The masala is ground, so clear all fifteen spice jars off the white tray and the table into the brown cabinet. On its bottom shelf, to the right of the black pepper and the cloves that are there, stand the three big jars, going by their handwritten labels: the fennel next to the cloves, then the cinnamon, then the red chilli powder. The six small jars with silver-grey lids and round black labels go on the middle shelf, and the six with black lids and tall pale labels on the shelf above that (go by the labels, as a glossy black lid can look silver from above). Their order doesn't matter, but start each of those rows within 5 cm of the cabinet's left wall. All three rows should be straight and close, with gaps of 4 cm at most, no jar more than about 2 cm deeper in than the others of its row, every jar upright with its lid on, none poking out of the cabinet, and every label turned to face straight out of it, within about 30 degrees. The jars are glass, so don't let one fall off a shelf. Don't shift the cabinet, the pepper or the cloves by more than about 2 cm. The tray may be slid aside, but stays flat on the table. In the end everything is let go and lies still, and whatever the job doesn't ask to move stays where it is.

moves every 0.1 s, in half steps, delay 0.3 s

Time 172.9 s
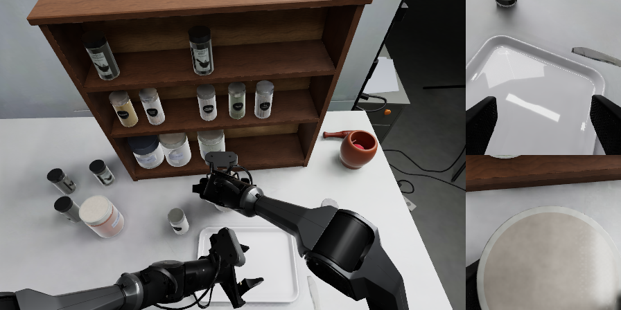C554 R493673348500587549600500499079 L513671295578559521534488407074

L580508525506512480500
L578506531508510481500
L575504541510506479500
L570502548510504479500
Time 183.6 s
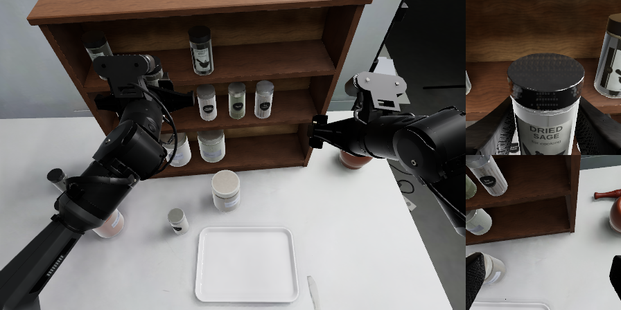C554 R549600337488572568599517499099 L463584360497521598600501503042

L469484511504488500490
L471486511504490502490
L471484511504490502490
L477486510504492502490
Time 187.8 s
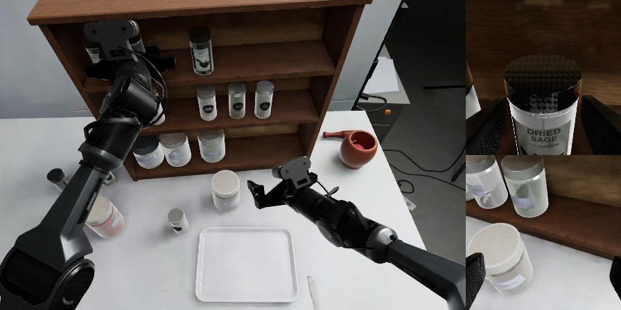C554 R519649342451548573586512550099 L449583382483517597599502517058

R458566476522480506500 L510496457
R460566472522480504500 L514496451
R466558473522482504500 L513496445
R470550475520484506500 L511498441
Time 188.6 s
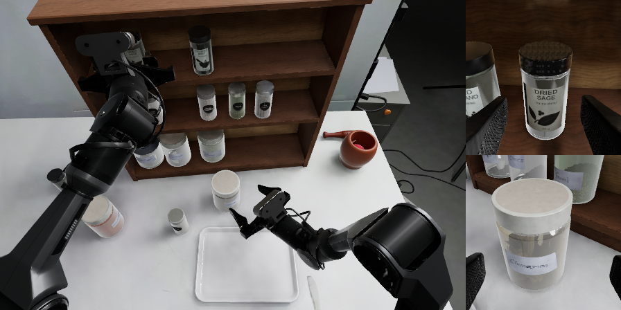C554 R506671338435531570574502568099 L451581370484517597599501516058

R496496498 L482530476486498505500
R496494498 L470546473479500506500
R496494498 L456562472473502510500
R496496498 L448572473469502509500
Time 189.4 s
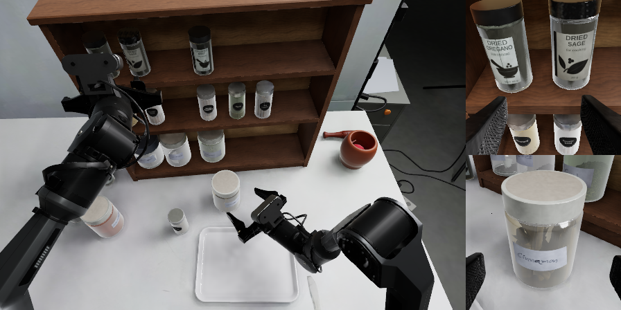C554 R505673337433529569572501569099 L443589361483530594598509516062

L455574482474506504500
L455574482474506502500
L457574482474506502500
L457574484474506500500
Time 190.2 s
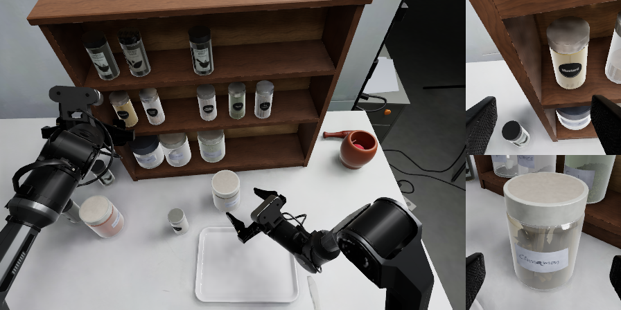C554 R504673337433528569572501570099 L426613356483556581598518508074

L458576494476504494500
L460580498477504492500
L462586501475504490500
L461586505477504490500
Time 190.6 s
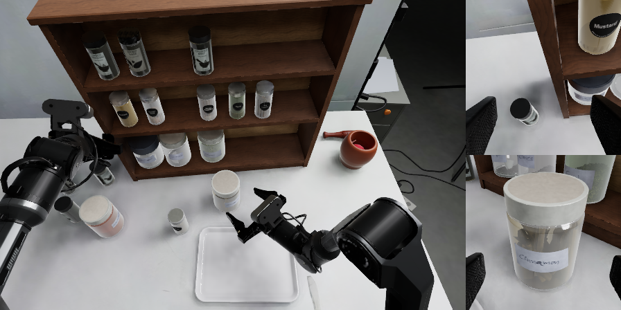C554 R504673337433528569572501570099 L417623353485565574598518504074

L461586507477506488500
L463584511479506488500
L465582513481506486500
L466578519483504486500
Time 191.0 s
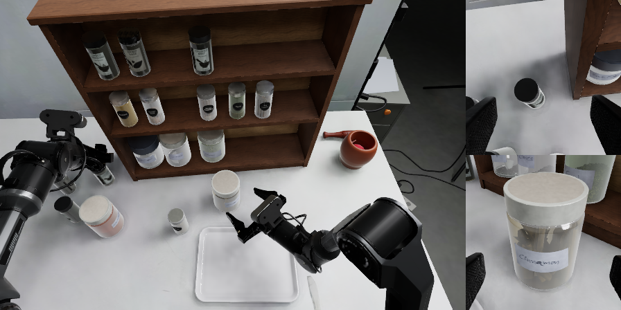C554 R504673337433528569572501570099 L409636353488575565599515501074

L468572525485504487500
L472566526489504489500
L484546519493504491500
L490540519495502491500
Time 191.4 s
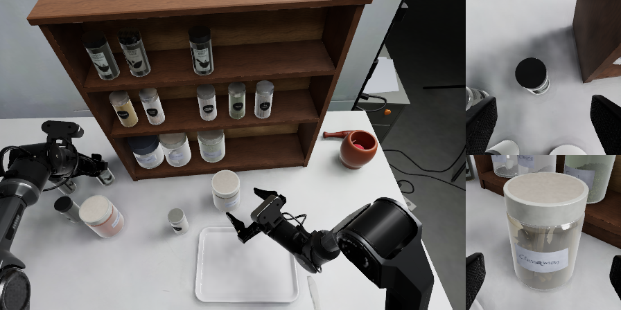C554 R504673337433528569572501570099 L402650354494583556600509497074

L492534521497502492500
L492532519497502492500
L494530518499502494500
L499518514
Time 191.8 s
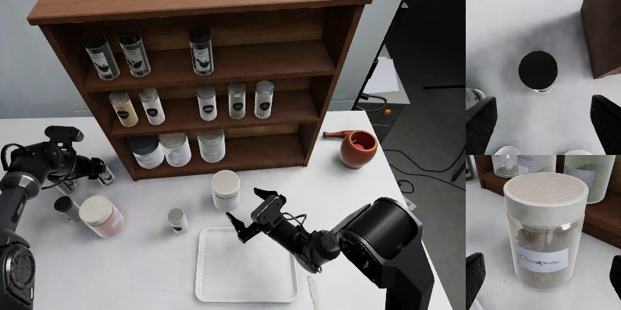C554 R504673337433528569572501570099 L398658357498586551600505495074

L501514514500500496500
L501512514
L501514514
L501516514501500494500
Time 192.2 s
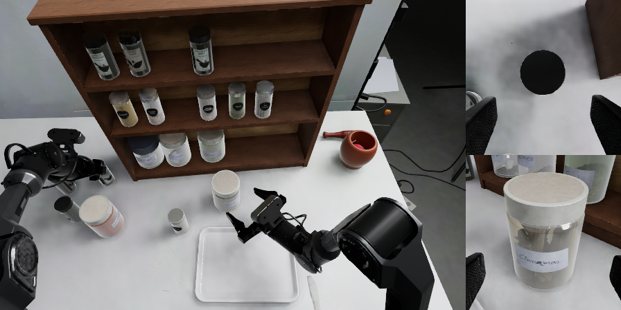C554 R504673337433528569572501570099 L396663358500587549600503494074

L501516514
L503514512
L503508510
L503504508
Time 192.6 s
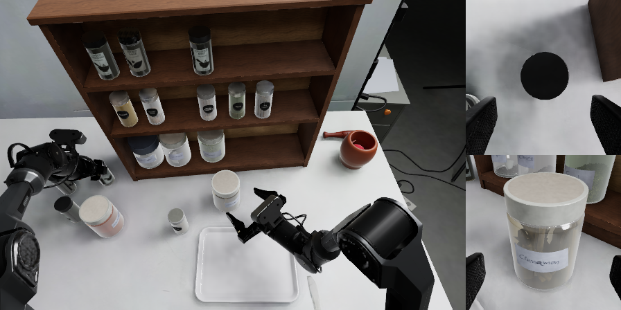C554 R504673337433528569572501570099 L396666360501587549600502494074

L505502509
L505500509
L503500506
L503500506
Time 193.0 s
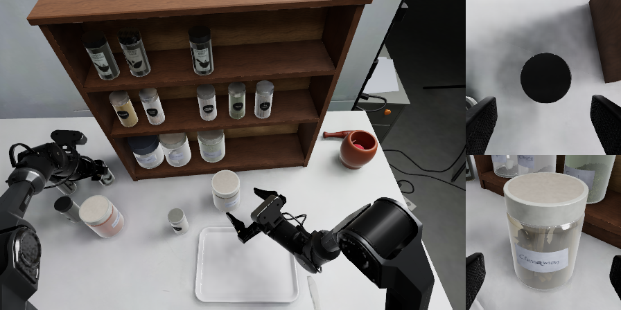C554 R504673337433528569572501570099 L396667360501587549600502494074

L504502504
L502500502
L502500502
hold
hold
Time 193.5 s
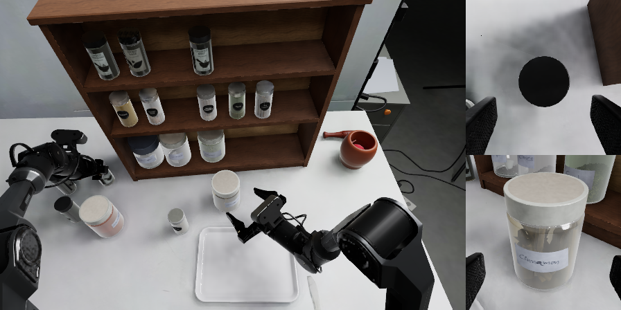C554 R504673337433528569572501570099 L396667361502587549600501494074

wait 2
R485508513500504500500 L501516510
R470514525500510500500 L500534520
R456522540500514500500 L500542524
R454530548500516498500 L502542524
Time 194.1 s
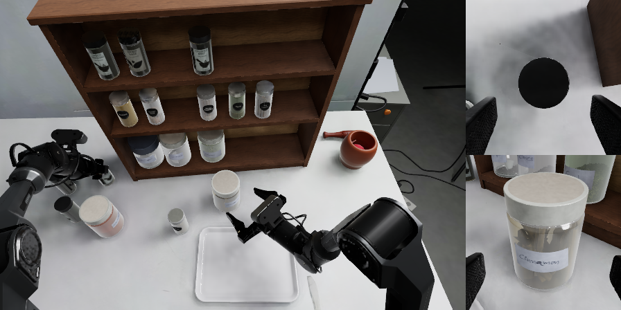C554 R504673337433528569572501570099 L396667361502587550600500494074

R460528545500512498500 L504532520
R466522541498506498500 L506526521
R473518536 L509520517500502500487
R477516530 L507516515500500500487
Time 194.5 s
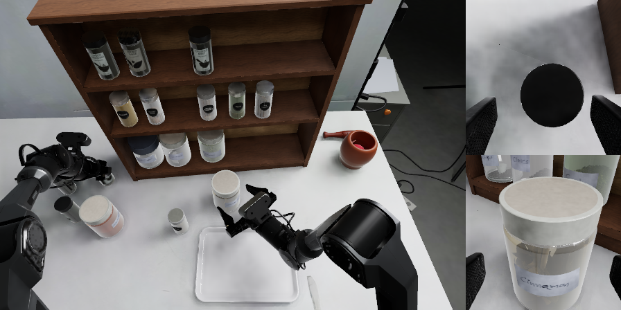C554 R498675342437527573576501565099 L395674364502587549600500495074

R482516526500500496496 L507510511500500500487
R486516523 L507504507502500500493
R490514517500500496492 L508502505502500500491
R497512512498502498494 L506500503500500500494
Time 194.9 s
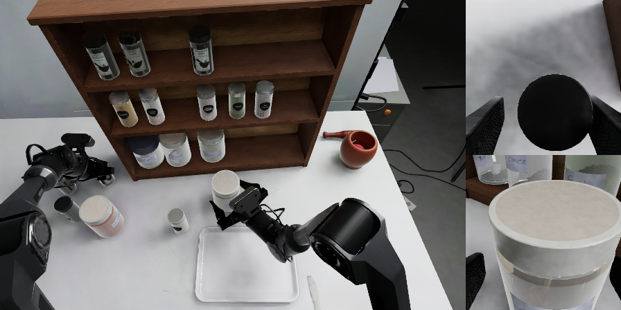C554 R493676347438527574577502564098 L395678367502587549600500495061

R499510510498502498492 L508502501500502500460
R499510508500500498494 L508502501500500500460
R497508508500500498460 L508502501500500500460
R499506508500500498460 L506502501500500500460
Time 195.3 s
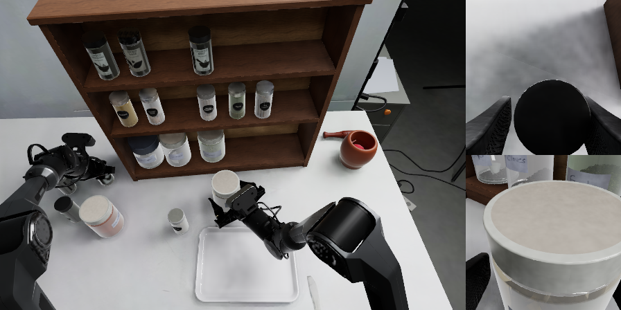C554 R491677348438527574577501564089 L395678367502587550600501495047

R499506508500500498460 L504484498498502500460
R501506506500502498460 L502468498
R502488502500500498460 L503462494
R502472500 L501456494502498500490
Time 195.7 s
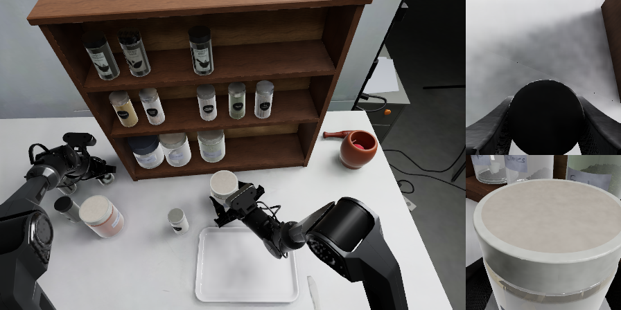C554 R491677349438527574577501564079 L396678368502587550600500495043

R508466505500504498490 L506452476504494496490
R511458509502510500490 L512452461505490492490
R520456520504520504490 L527456444507490491490
R528458525506528505490 L538462439509488487490
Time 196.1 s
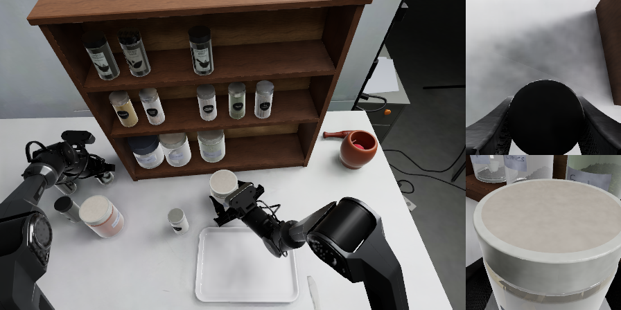C554 R491677349439529574577501564079 L396675367503587549600499495043

R536462529506536505490 L553464446513492489490
R539460532504542502490 L564464460517496493490
R543452538506546505490 L573466466516504497490
R546446542505548507490 L575468469514508501490
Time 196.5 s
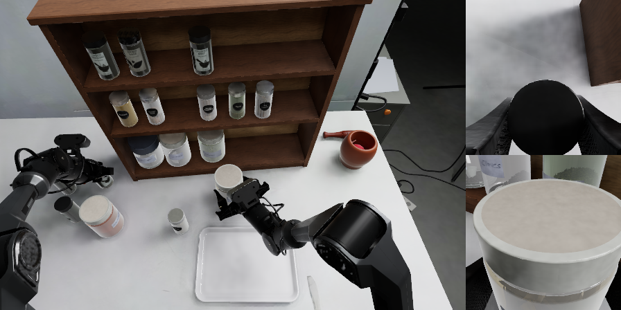C554 R495674352446531579583500556079 L400669360504586551600496499043

R547446540507546507490 L573474466512512501490
R545446534506544505490 L571476464510514503490
R536454527506536505490 L566484458506516505490
R530460525504530504490 L565488452503516506490
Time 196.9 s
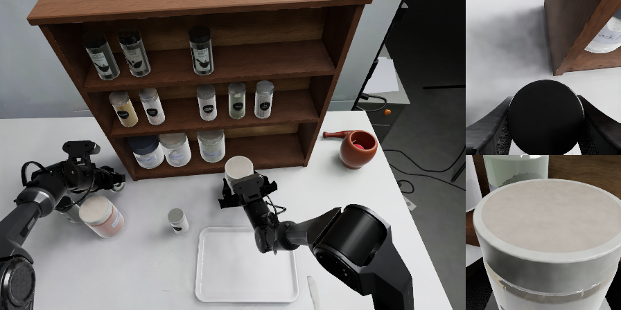C554 R503671358471531591595499530079 L413664352507581557600493497043

R515466515506518505490 L559494445501518506490
R505470509506508503490 L555498441501518506490
R498474504506502503490 L550504436499518508490
R494474503508500503490 L546508434497516508490
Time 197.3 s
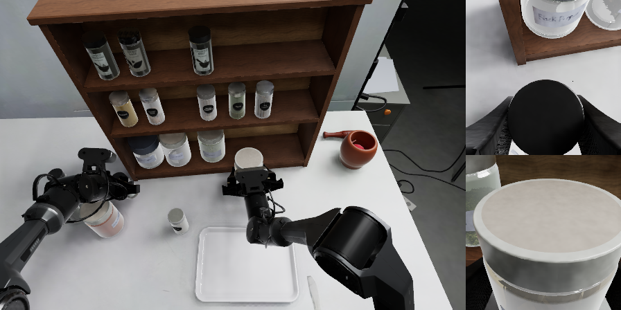C554 R510668362490531594599500511079 L425662345512580558599495488043

R494474503508500503490 L538512431495516508490
R494474501508500503490 L532516429495516506490
R496476502508500503490 L525522424493516505490
R498480502506500503490 L521526424493514507490
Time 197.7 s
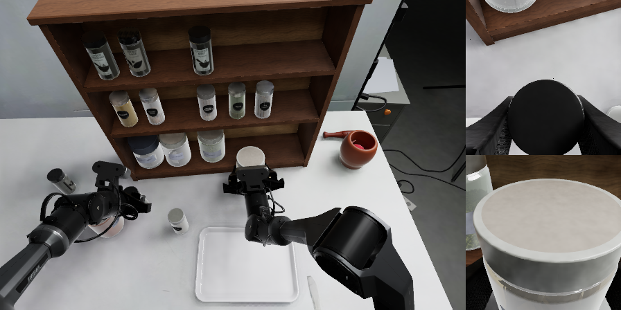C554 R511668363492531595600500508079 L434663335515582555597497478043

R500486502 L515528427493514507490
R500494502 L510528437493510507490
L504522452495508506490
L501520464498506504490
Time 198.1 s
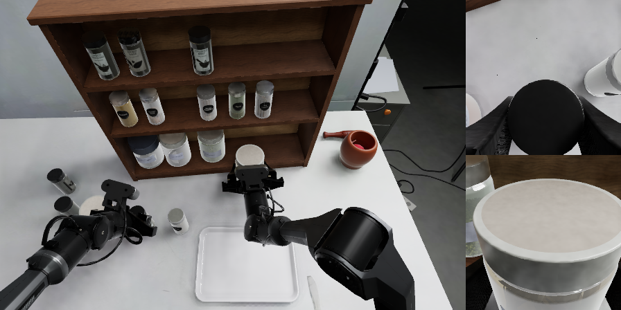C554 R510666363492529595600500508079 L439667322517585550595498470043

L500518472
L500514480500504502490
L499514490
L498514496
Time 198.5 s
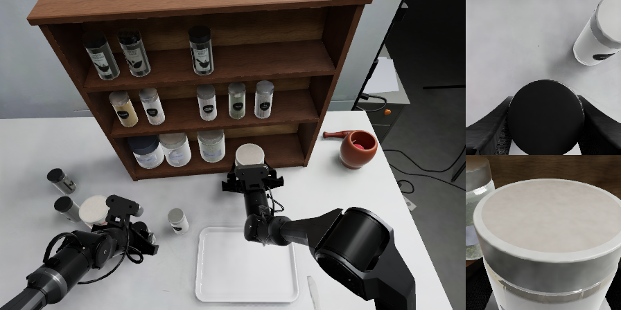C554 R510665363492528596600500509079 L441671314517587546594499466043

L498516498
L498520498
L498524498
L498524498
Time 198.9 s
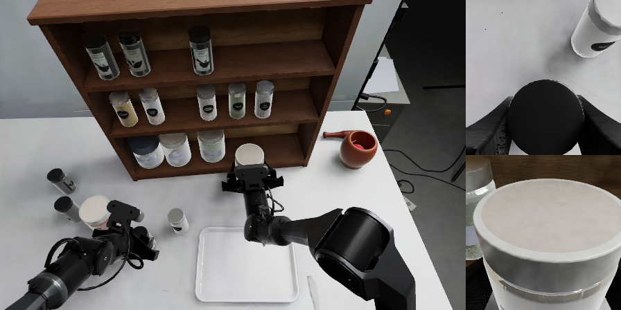C554 R510665363491528596600500509079 L441673313518587546594499465043

L498520498
L498514496
L498508496
L498506496
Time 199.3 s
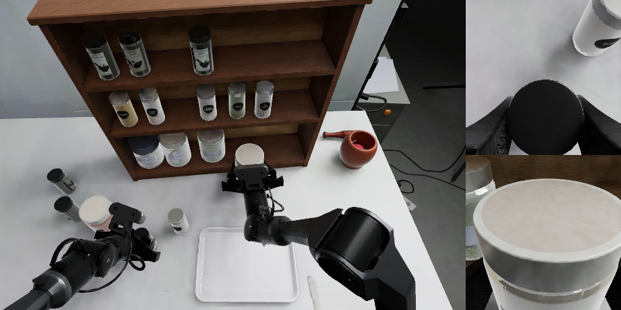C554 R510665363491528596600500509079 L441676313518587547594499465043

L496506496
L496506496
L498506498
L498504498
hold
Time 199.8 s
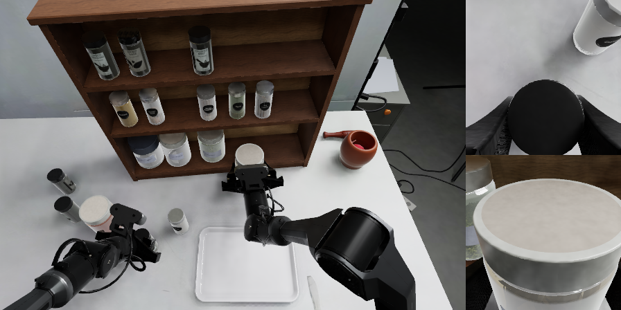C554 R510665363491528596600500509079 L441677312518587547594500465043

hold
hold
R498498518 L498500500500500500533
R497496536 L500500500500500500533
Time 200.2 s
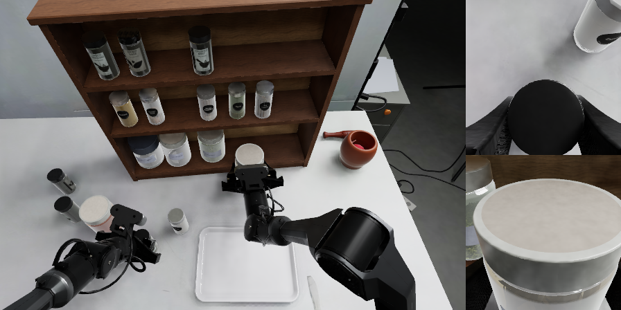C554 R510665363491528596600500509079 L441678312518587546593500465043

R496498550 L500500498500500500527
R497508554 L498500498500500500508
R497514554496500496490 L497484492
R497516554496498496490 L493470485
R497516554496498496490 L490452473
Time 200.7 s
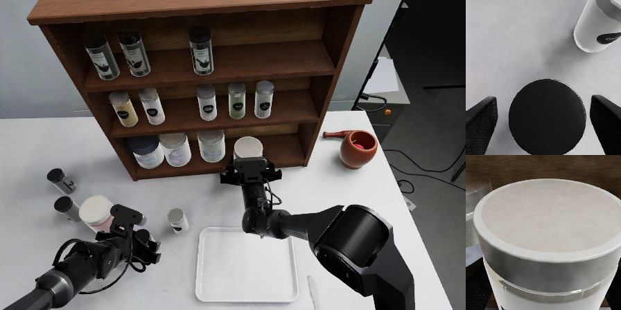C554 R509662369491526596600503508079 L441678312518587546593500464074

R497516556496498496490 L489440467
R497518554494498495490 L487438471498496498500
R497518552494498495490 L486440479500494498500
R498518546496498496490 L473434492504486496500
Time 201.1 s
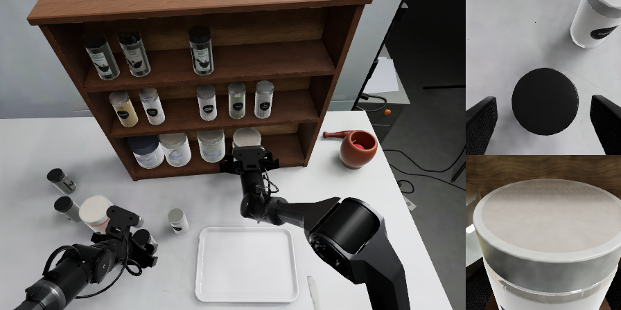C554 R508662377491526596600503508079 L440673309517587547593501463074

R498520540 L460428498509478495500
R500522528 L452420500513472493500
R500522518 L450418498515470493500
R499520510 L460432496512474495500
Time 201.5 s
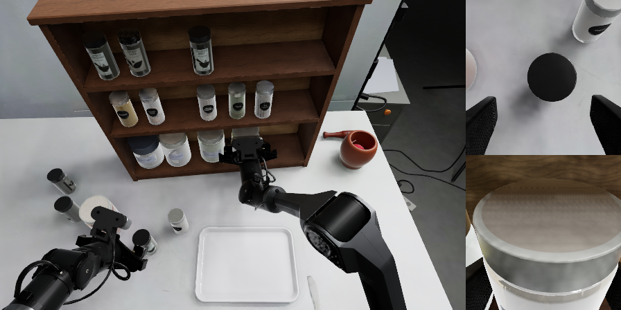C554 R507663386491526596600502509079 L436664306515586548595501468074

R499520508 L463430493514476495500
R501522508 L461424486516474495500
R501522508 L459420484518472498500
R501520506 L459416482518472498500
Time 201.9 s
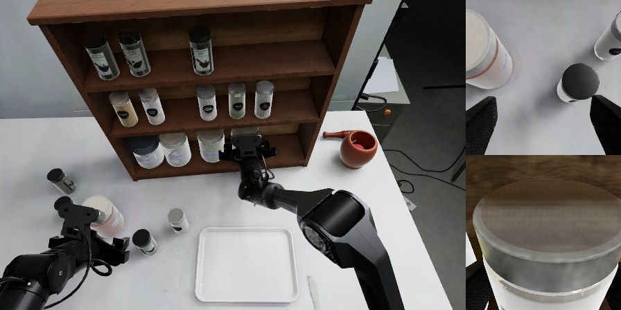C554 R507665388491526596600502509079 L428653306509582556598501482074

R502516504 L458414480518472498500
R502514504 L458416480518474500500
R504512504496500500516 L460416480520472500500
R504514504496500500516 L457414482520470498500
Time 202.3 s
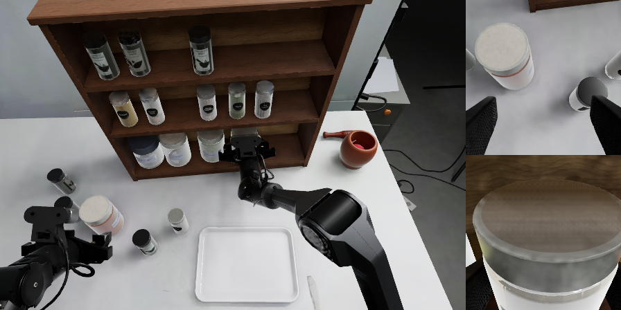C554 R507666389491526596600501509079 L421642303501576565600501497074

R504512504496500500513 L461426483518474500500
R504516500 L464428481518476500500
R502518498 L466430479518476500500
R503518492494500497500 L472434479516478499500
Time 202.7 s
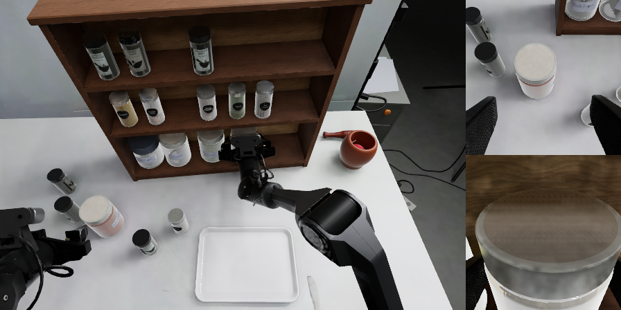C554 R507666389491526596600501509093 L414630301490569572599501512074

R503516484 L478438482516480499500
R504514474 L489458487510488499500
R503512464 L495474491506492499500
R504502454 L499484494
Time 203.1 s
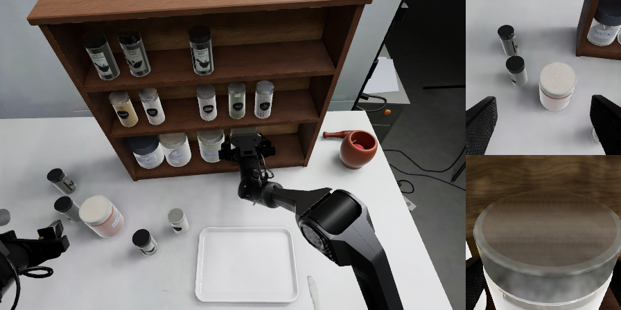C554 R507666389491526596600501509093 L408620298480562576597501525074

R503492448 L499486494
R505490442 L499486494
R507490440 L501486494
R508492438 L502490496
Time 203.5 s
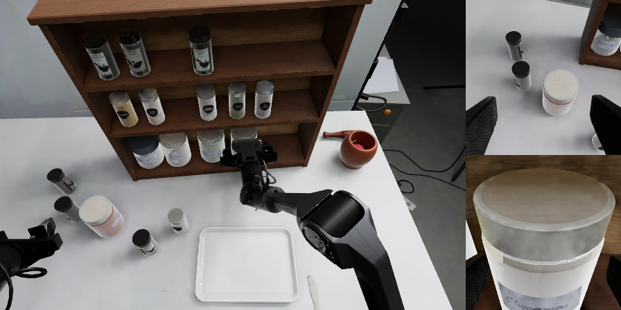C554 R508668385491529595600499509093 L407617297477560577596499529074

R508492436 L502494498
R505492442
R505492446
R489488441500498502500
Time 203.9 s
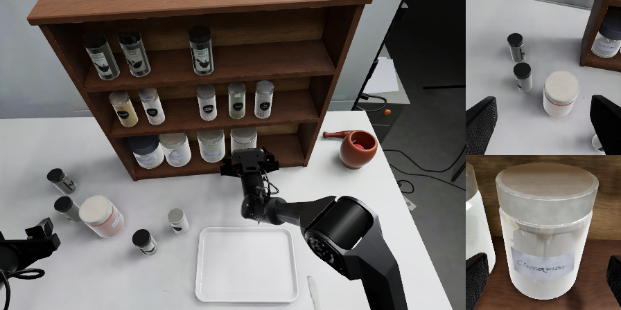C554 R508667376491528595600499510093 L407616297477559577596499530074

R478486432500494502500
R464484427502490502480
R461486424502488502480
R458486426502488502490
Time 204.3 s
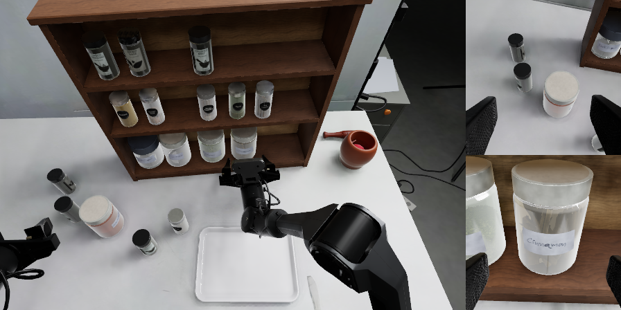C554 R507665367490528595599500511093 L407615297476559577595499530074

R458488426502488502500
R458488428502488502500
R458490428504488502500
R458490428504486502500
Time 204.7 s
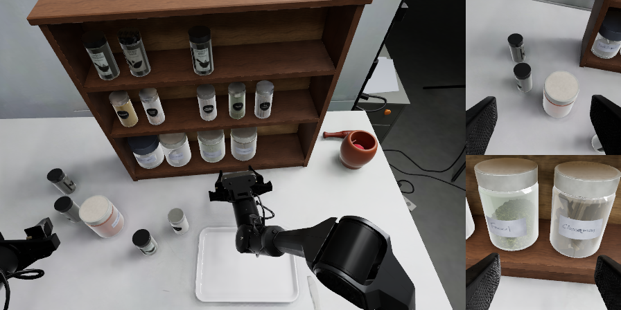C554 R500663357483527595598500518074 L407615297477559577595499530074

R458492428502486502500
R458494428502486502500
R458496428502486502500
R458500430504484502500
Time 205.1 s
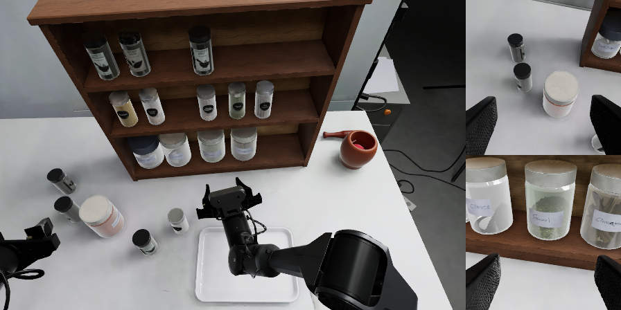C554 R490661344473525593596501528074 L407615297477559577595499530074

R456502430504484502500
R454506432504482502500
R452512431504482500500
R450522433502480498500
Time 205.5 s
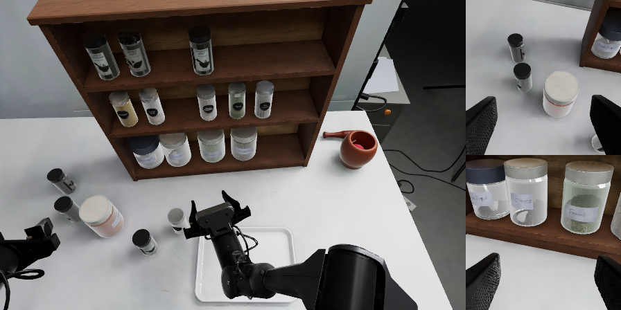C554 R482660333464523590593502537074 L407615297477559577595499530074

R446524435504480498500
R441524439504480498500
R439522440504478500500
R439526442504478500500
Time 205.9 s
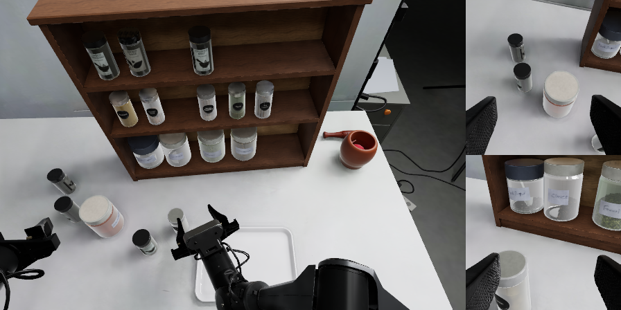C554 R474661323455522587589503545074 L407615297477559577595499530074

R439528444504478500500
R440532450504480500500
R448530457504482500500
R457526464504486500500
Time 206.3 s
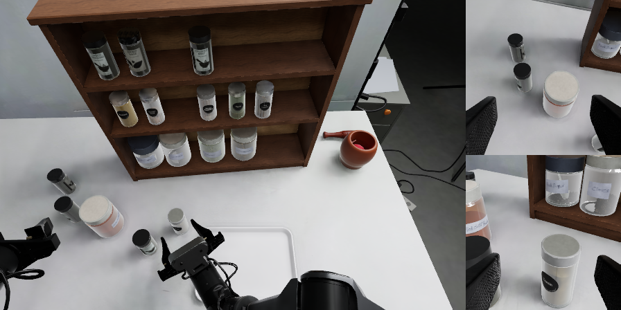C554 R464665314445520581583502556074 L407615297477559577595499530074

R466522473504488500500
R472518479502492500500
R477516484502492500500
R481514486502494500500
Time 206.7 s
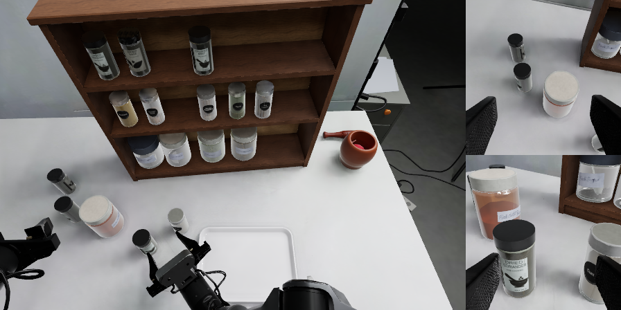C554 R455670306436519574576501565074 L407615297477559577595499530074

R483516486
R487512489
R489512491500496500500
R488514495
